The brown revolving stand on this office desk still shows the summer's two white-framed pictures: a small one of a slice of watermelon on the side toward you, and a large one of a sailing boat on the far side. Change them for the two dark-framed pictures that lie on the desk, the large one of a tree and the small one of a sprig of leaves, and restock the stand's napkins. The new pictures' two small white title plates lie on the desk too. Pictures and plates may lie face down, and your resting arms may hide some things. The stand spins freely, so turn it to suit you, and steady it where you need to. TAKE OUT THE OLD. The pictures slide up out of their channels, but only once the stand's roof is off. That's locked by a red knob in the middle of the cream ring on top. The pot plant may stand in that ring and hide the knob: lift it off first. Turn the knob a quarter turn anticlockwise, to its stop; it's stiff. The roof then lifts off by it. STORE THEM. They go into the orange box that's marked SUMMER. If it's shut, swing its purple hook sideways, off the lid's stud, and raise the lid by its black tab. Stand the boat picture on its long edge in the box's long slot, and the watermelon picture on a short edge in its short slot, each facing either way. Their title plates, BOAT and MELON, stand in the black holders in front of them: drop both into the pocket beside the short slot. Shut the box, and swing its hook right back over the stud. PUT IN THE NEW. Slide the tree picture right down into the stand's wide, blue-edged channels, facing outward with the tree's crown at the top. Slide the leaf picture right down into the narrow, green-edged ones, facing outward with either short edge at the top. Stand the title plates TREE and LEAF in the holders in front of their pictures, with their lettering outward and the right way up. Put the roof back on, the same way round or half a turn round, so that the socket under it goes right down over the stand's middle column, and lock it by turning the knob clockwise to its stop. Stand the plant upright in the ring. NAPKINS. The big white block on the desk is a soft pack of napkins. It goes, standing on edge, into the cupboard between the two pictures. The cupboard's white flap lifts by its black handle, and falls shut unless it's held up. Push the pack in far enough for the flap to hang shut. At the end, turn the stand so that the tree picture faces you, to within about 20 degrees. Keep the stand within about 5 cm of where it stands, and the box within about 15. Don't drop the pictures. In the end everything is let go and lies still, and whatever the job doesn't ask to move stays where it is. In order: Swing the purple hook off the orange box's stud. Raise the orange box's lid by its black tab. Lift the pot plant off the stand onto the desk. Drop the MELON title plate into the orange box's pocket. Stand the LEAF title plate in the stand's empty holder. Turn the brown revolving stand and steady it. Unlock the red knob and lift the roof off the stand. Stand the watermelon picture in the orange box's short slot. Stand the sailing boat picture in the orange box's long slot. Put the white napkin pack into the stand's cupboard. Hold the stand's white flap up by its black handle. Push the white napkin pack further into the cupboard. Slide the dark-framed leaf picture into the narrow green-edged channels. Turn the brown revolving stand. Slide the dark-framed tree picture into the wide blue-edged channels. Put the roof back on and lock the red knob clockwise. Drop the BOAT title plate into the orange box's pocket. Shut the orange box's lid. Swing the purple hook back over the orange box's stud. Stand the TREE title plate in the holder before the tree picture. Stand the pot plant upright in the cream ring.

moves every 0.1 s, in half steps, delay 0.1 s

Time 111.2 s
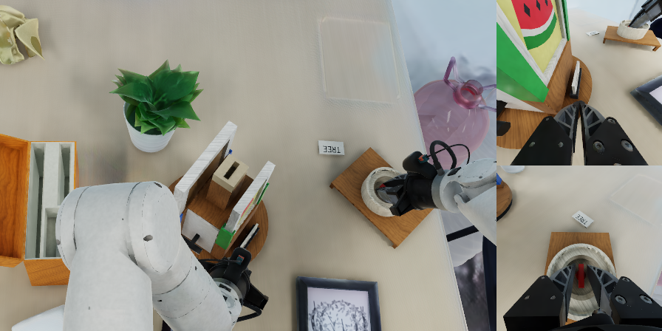C561 R622789392461584539571500571019e636680311 L546791350533570564589500454000e493674316

L496506496
L496506496
L496506496
L496506496
L496506496
L496506496
R510466481 L496506496
R518432462501498501500 L496506496
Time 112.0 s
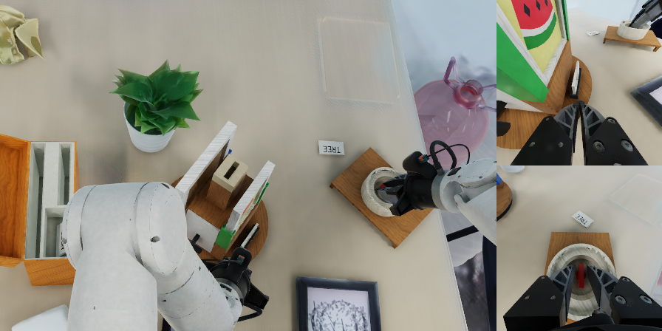C561 R622789392461584539571500571019e636680311 L547791350533569564589500455000e495673316

R492414448510494510500 L496506496
R461414440514492517500 L496506496
R442418430514490520500 L496506496
R439416433516490521500 L496506496
